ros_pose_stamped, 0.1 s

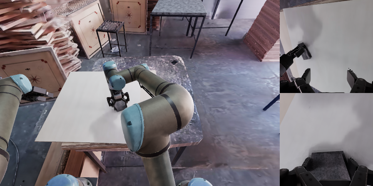R 485 108 90, -24 -10 -96, -33 94 -2, 74. L 397 459 304, 32 -53 -78, 7 84 -54, 73. Camera -60 -54 895, 64 3 -77, 3 -100 -2
right_pose: {position: {x: 0.4854, y: 0.1083, z: 0.0899}, orientation: {x: 0.167, y: -0.977, z: 0.031, w: 0.130}}
right_gripper: {position: 0.0739}
left_pose: {position: {x: 0.3969, y: 0.4590, z: 0.3040}, orientation: {x: -0.013, y: 0.944, z: -0.284, w: 0.166}}
left_gripper: {position: 0.0734}

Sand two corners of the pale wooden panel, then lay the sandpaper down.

right_pose: {position: {x: 0.5012, y: 0.1067, z: 0.0897}, orientation: {x: 0.162, y: -0.978, z: 0.030, w: 0.130}}
right_gripper: {position: 0.0611}
left_pose: {position: {x: 0.3994, y: 0.4681, z: 0.2956}, orientation: {x: -0.014, y: 0.938, z: -0.306, w: 0.159}}
left_gripper: {position: 0.0657}
